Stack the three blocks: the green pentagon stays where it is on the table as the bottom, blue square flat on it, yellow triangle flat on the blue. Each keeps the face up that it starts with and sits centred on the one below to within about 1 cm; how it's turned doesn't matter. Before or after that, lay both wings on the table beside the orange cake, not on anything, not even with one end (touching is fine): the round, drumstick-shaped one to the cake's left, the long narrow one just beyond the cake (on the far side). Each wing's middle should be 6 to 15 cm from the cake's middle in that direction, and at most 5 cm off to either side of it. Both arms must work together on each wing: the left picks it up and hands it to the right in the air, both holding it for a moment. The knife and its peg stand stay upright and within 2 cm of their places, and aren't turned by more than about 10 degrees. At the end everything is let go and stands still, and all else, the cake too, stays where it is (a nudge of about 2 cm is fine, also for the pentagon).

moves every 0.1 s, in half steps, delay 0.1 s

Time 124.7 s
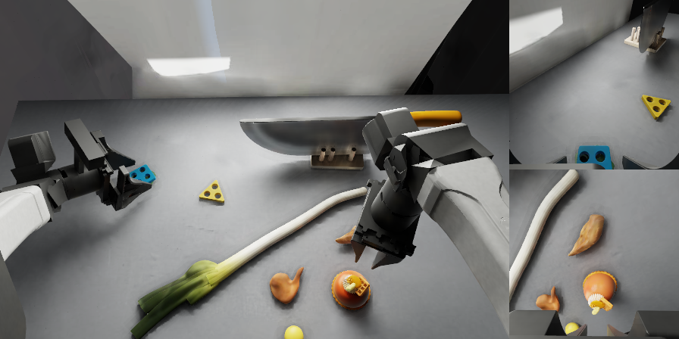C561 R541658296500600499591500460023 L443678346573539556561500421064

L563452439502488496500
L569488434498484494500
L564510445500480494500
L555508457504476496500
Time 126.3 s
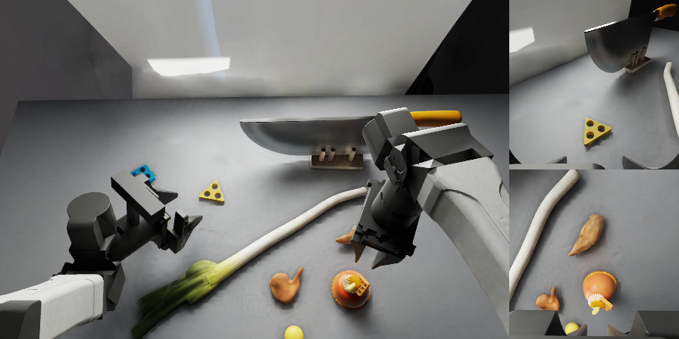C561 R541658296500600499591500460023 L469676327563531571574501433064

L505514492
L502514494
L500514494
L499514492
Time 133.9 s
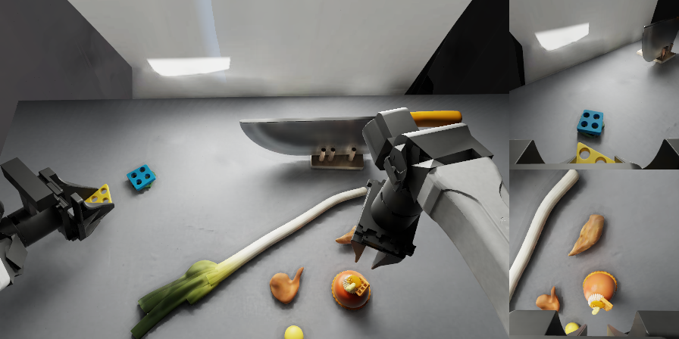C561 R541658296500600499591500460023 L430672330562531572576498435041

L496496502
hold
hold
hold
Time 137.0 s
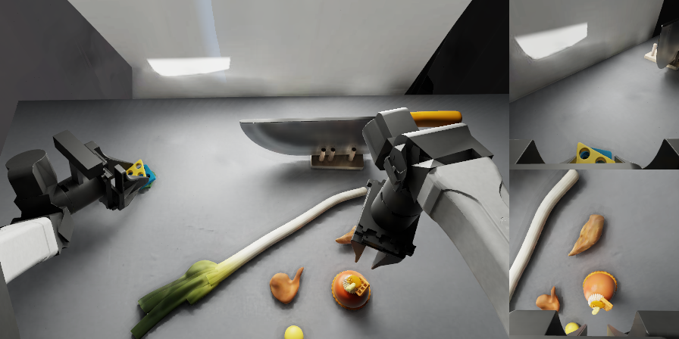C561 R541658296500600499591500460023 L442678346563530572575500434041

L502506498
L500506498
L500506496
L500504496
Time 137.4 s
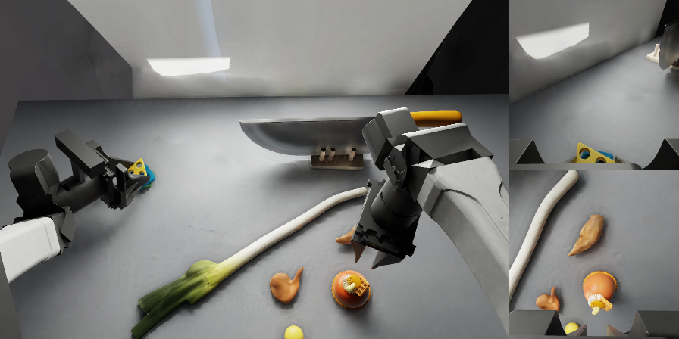C561 R541658296500600499591500460023 L442678347562530572576500435041

L502504496
L502504496
L502504496498500500522
L500504496500500500522
L500502498500500500522
hold
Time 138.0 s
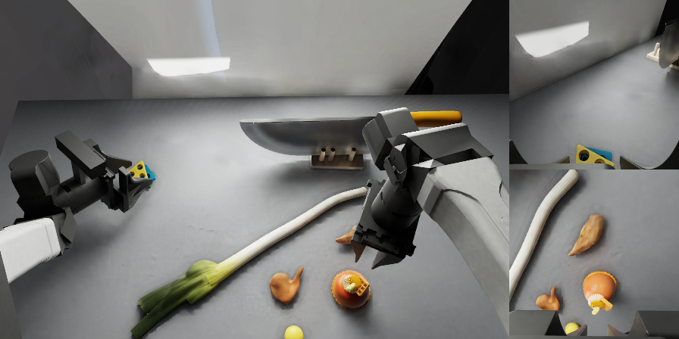C561 R541658296500600499591500460023 L443678346562531572576500435061

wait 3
L494478498
L490458495
L474430474
L462400457
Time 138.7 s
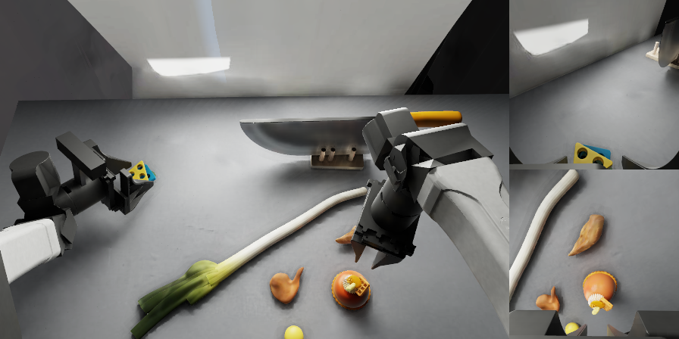C561 R541658296500600499591500460023 L443679345562532572576498435063

L456392451506500502500
L460410453508502501500
L478446456502506502500
L492476456496508498500
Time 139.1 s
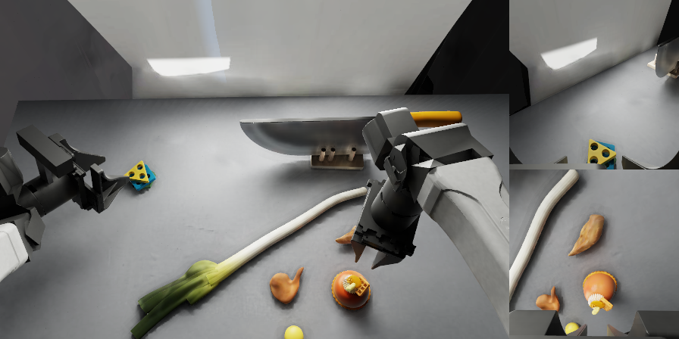C561 R541658296500600499591500460023 L434665341559530575578502438063

L497484460496508498500
L497476466500506498500
L494464472504506500500
L494458476506506502500
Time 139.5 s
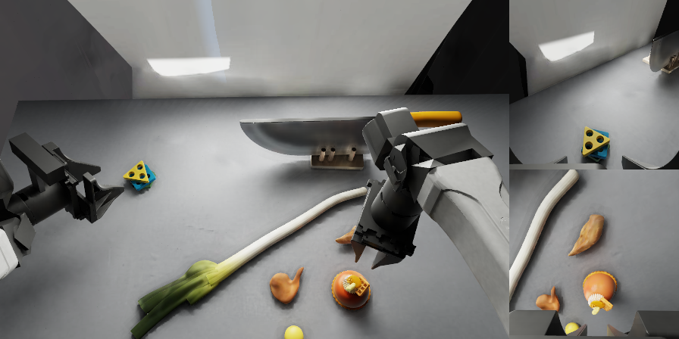C561 R541658296500600499591500460023 L433667336560533573578498437063

L494456478506506502500
L494458478506506500500
L498464480506506500500
L501468484504506500500
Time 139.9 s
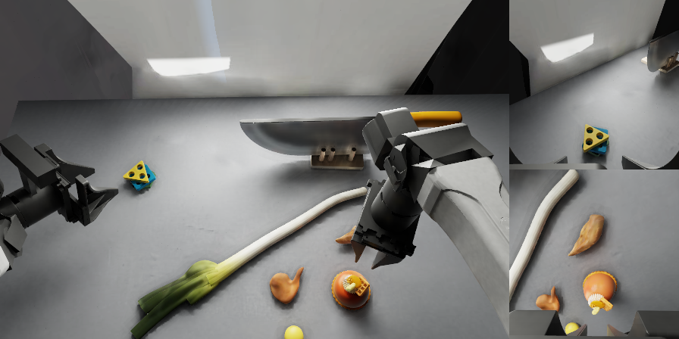C561 R541658296500600499591500460023 L431665334560533573578498437063

L505470488504506500500
L505470490506504500500
L503466492506504502500
L503466494508504501500
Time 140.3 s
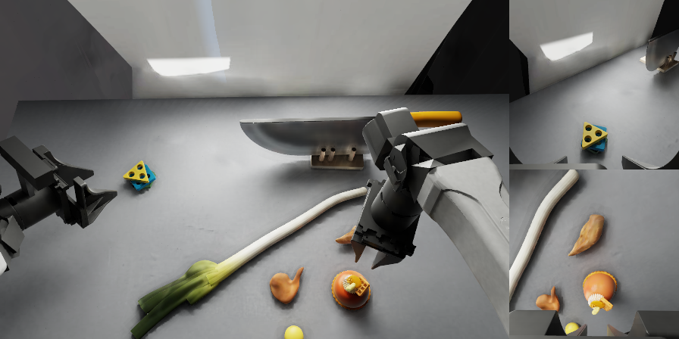C561 R541658296500600499591500460023 L431665333561533572577497437063

L502468496506504502500
L500480498
L500496498
hold
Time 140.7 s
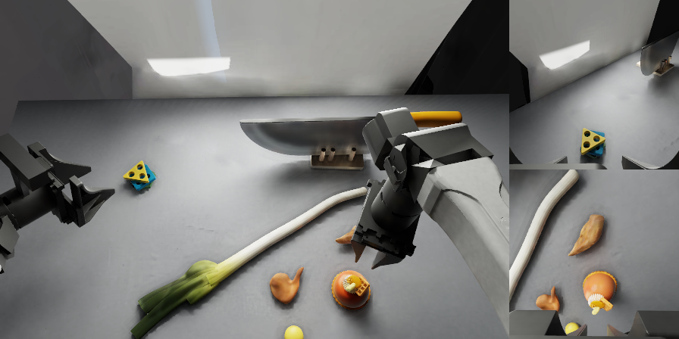C561 R541658296500600499591500460023 L431661333562531572576500435063

hold
hold
L498500504
L498498504
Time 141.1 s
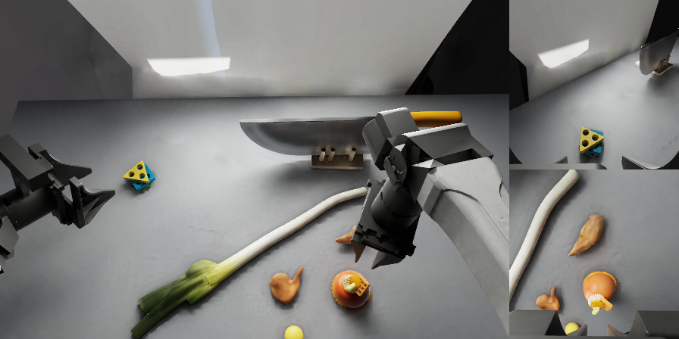C561 R541658296500600499591500460023 L432661332562531572576499435063

L498498504
L498498504
L498500504
hold
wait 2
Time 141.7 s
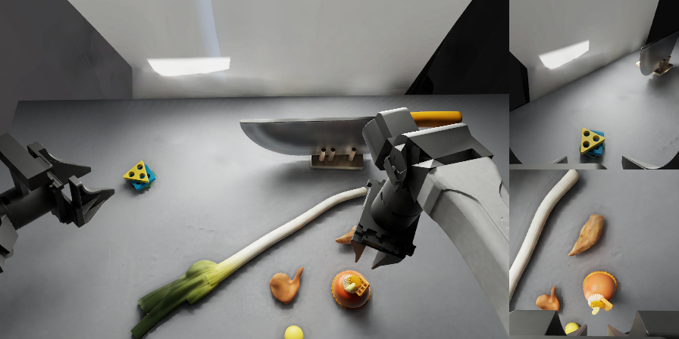C561 R541658296500600499591500460023 L431661332562531572576500435063

hold
hold
hold
hold
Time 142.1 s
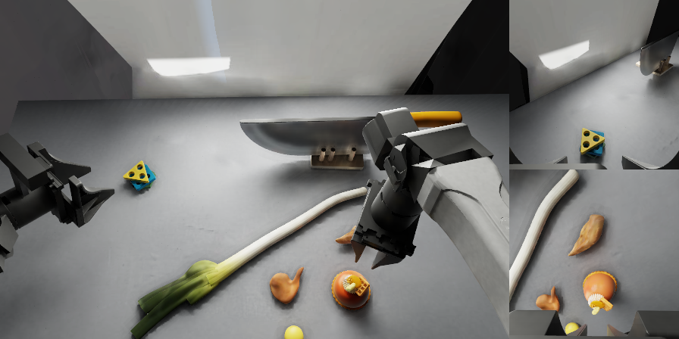C561 R541658296500600499591500460023 L431661333562531572576500435063

hold
hold
hold
hold
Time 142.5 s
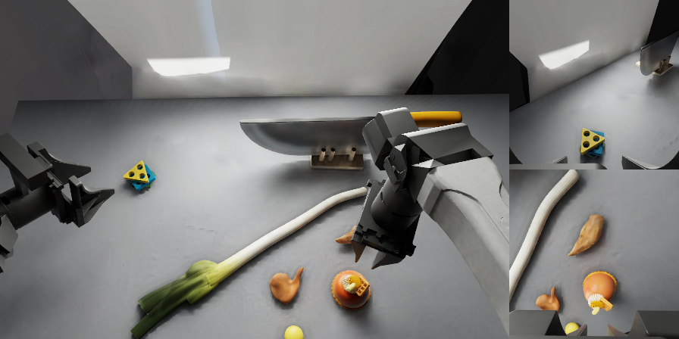C561 R541658296500600499591500460023 L431661333562531572576500435063

hold
hold
hold
hold
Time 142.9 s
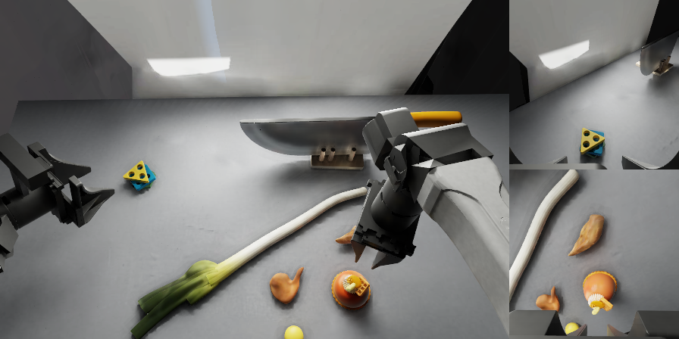C561 R541658296500600499591500460023 L431661333562531572576500435063

done
